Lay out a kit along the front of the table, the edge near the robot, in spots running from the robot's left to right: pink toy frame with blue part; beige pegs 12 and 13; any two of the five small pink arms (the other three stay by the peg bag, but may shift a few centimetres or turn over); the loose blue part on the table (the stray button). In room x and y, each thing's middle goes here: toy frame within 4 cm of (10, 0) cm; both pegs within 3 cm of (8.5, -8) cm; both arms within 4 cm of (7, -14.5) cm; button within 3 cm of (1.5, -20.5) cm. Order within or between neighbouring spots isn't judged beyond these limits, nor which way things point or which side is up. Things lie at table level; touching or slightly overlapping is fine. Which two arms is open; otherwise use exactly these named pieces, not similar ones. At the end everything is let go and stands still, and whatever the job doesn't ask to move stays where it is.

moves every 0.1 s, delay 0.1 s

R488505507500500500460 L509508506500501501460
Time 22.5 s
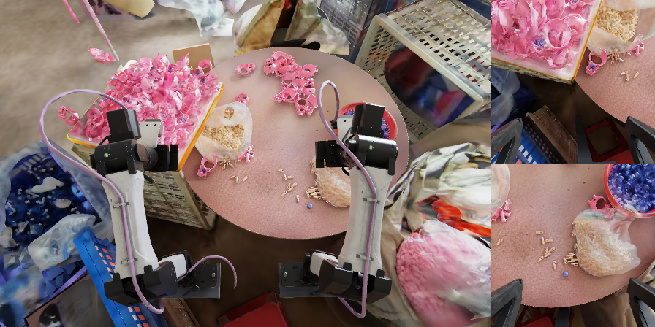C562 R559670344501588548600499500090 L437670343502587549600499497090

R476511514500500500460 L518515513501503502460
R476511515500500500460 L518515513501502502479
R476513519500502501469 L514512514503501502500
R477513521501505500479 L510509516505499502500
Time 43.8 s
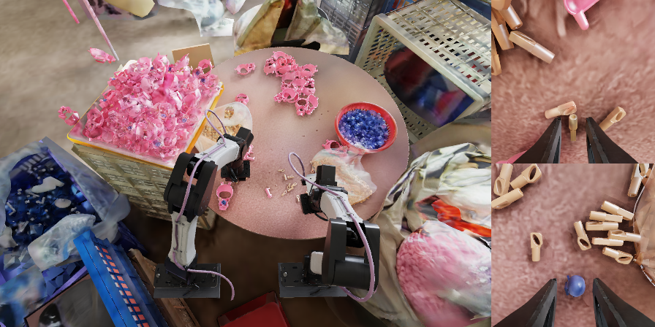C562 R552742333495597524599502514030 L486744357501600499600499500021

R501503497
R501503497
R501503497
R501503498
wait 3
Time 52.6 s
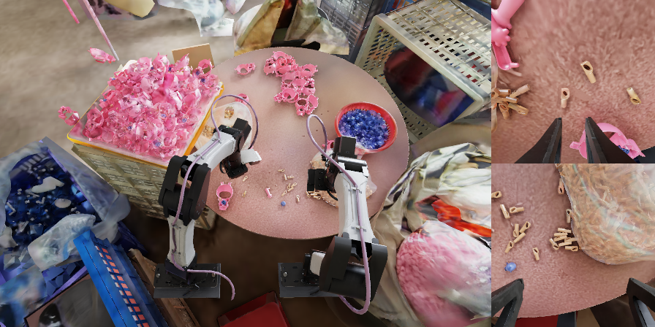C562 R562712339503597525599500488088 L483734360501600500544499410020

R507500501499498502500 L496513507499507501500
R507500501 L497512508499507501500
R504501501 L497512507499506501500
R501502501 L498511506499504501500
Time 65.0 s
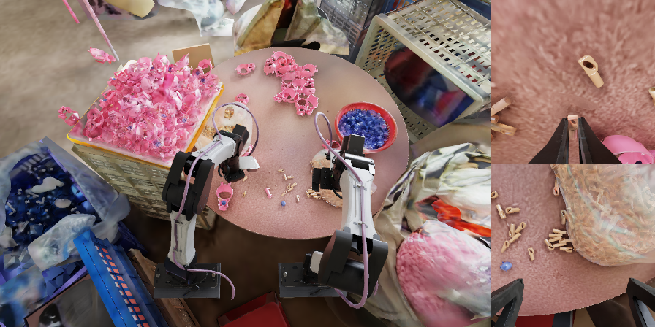C562 R565712339501597524599501490088 L481740360498600496537497407008

L504480502502499497500
L504485501502500497500
L505485503503500497500
L506485504503500497500
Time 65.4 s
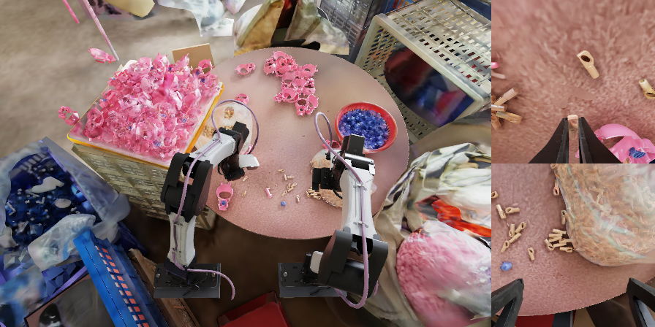C562 R565712339501597524599501490088 L481738359498600496537497407008

L506485504503499497500
L505485504503499497500
L506485505503499497500
L506485505503499497500
L506485505504499497500
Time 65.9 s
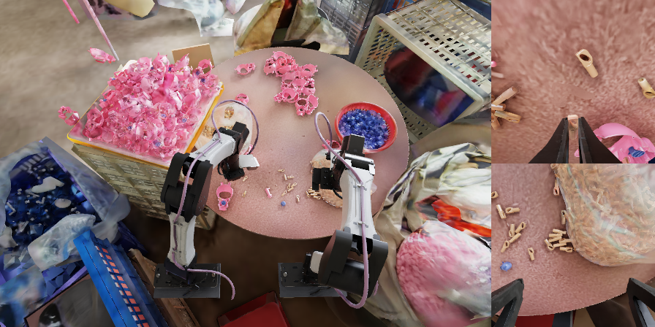C562 R565712339501597524599501490088 L481738359498600495537496407008

L506486505504499497500
L505486505503499497500
L505486505503499497500
L505486505503499497500
L506486505504499497500
L506486505504499497500
L505487505504499497500
L505488505503500497500
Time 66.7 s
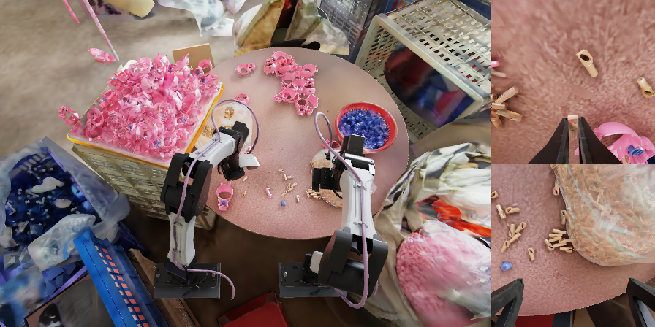C562 R565712339501597524599501490088 L481738359498600496537497407008

L505488505503500497500
L505488505503500497500
L505489504503500497500
L504489503503500498500
L504489504503500498500
L504489504503500498500
L512487492503504498500
L520484481503508497500
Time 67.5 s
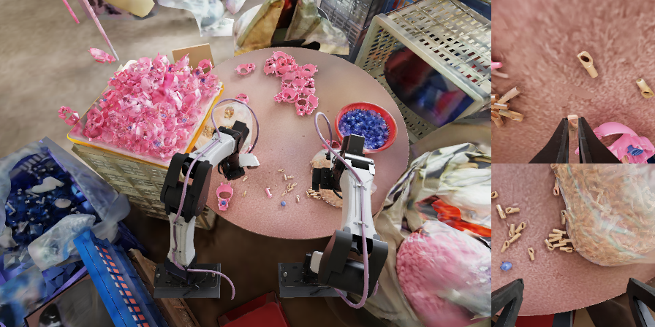C562 R565712339501597524599501490088 L481737359498600496537497407008

L526485470502512498500
L528488466502513498500
L526498467502513498500
L524506468502513498500
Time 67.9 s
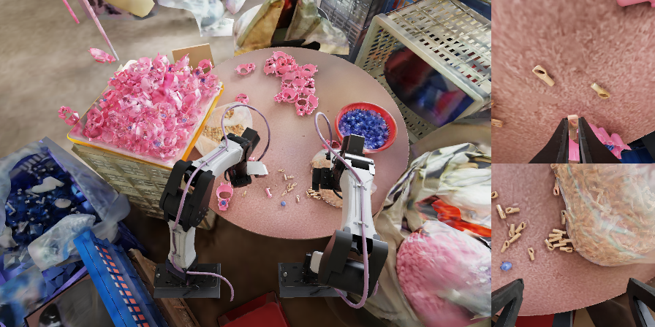C562 R565712339501597524599501490088 L489735348498600496524497403008

L521516476502513497500
L519524484503513497500
L513522494503509496500
L510518500503506496500
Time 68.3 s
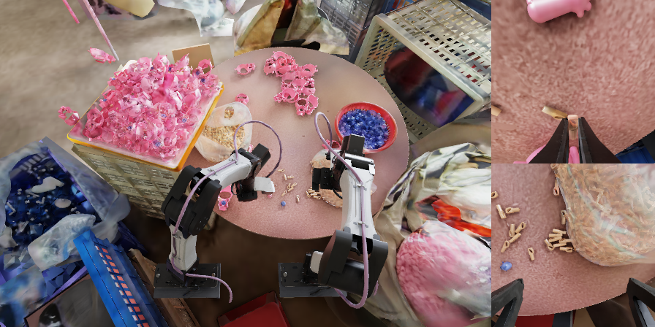C562 R565712339501597524599501490088 L494741340497600496512496401008

L507512504503503497500
L506509503501502498500
L504507500500502499513
L503506498499502499513
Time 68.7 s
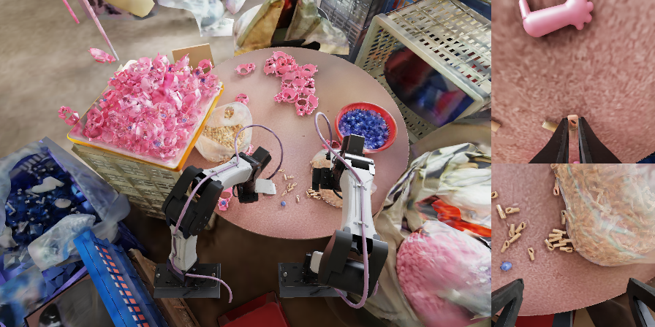C562 R565712339501597524599501490088 L495743341500600499511499401011

L502505498499502499510
L502505498
L502505498
L502505497
L502491497
L502477497
L502469510499507500500
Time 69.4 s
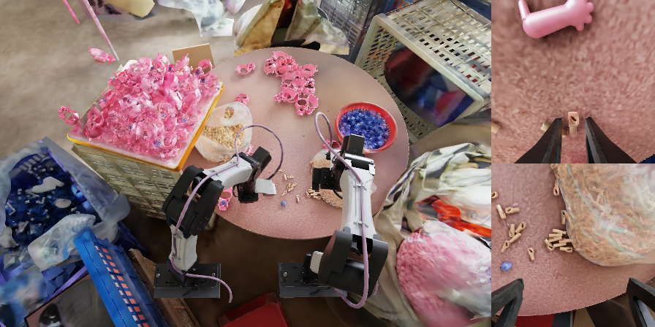C562 R565712339501597524599501490088 L494742341499600498511498401020

L504463525501512498500
L504470537501514498508
L499485539499514500508
L496500538496514502500
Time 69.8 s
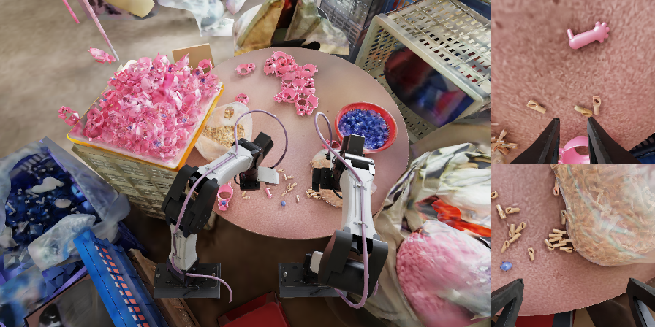C562 R565712339501597524599501490088 L498730353502600503501503400027

L495507521495511503500
L496506522496511502500
L498504527497512501500
L500505539498512500500
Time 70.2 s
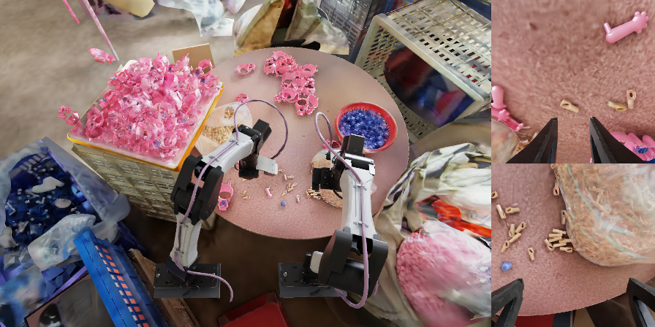C562 R565712339501597524599501490088 L498732362501600500490500400027

L498507528498509501500
L496509521496510501500
L497508516496510501500
L499508521497510501500
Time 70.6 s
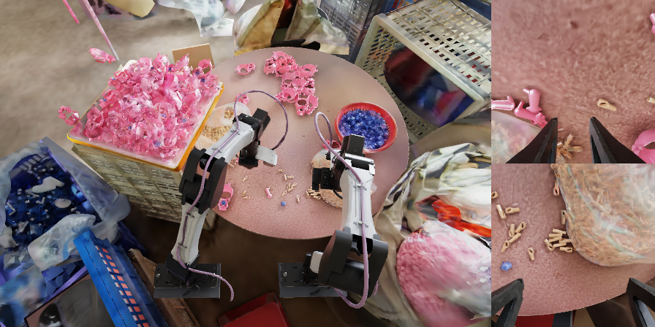C562 R565712339501597524599501490088 L498733373501600500482500402027

L497509518497508501500
L497509513497507501500
L497509509497507501500
L497508508497508501500
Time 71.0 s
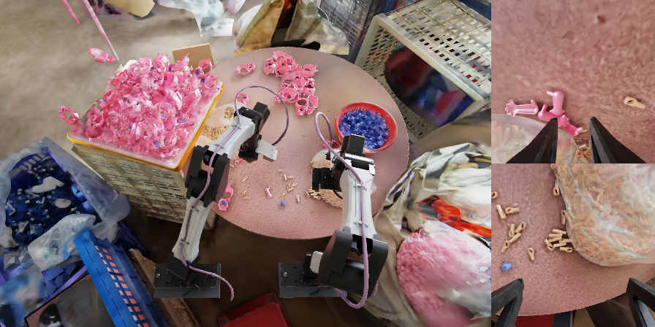C562 R565712339501597524599501490088 L499734379500600500476500403027

L497508507497507500500
L497509507497507500500
L497509506497507500500
L498509506498507500500
